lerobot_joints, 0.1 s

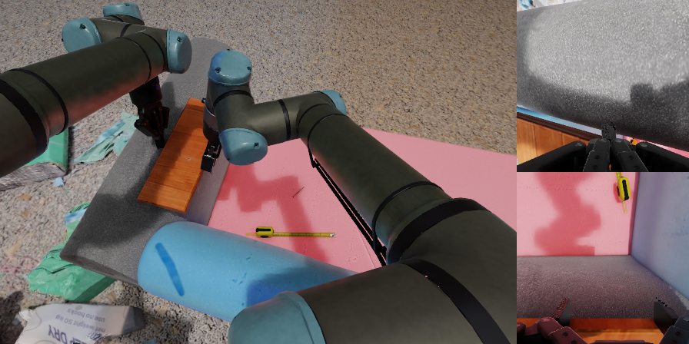R joints 118 -49 77 -123 -77 -60, 564 218 365, -4 23 -97, -100 1 4, 87. L joints 89 -54 80 -86 -103 92, 562 365 379, -48 -22 -85, 88 -4 -48, 0. Camera 196 6 1024, 46 11 -88, 24 -97 0
{"right_j1.pos": 118.0, "right_j2.pos": -49.4, "right_j3.pos": 77.5, "right_j4.pos": -123.1, "right_j5.pos": -77.3, "right_j6.pos": -59.6, "right_grip.pos": 100, "left_j1.pos": 89.4, "left_j2.pos": -54.3, "left_j3.pos": 79.5, "left_j4.pos": -86.3, "left_j5.pos": -103.4, "left_j6.pos": 92.2, "left_grip.pos": 0}

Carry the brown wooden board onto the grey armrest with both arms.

{"right_j1.pos": 119.1, "right_j2.pos": -48.9, "right_j3.pos": 76.2, "right_j4.pos": -122.9, "right_j5.pos": -77.0, "right_j6.pos": -58.7, "right_grip.pos": 100, "left_j1.pos": 90.2, "left_j2.pos": -54.6, "left_j3.pos": 79.4, "left_j4.pos": -85.9, "left_j5.pos": -103.5, "left_j6.pos": 93.1, "left_grip.pos": 0}
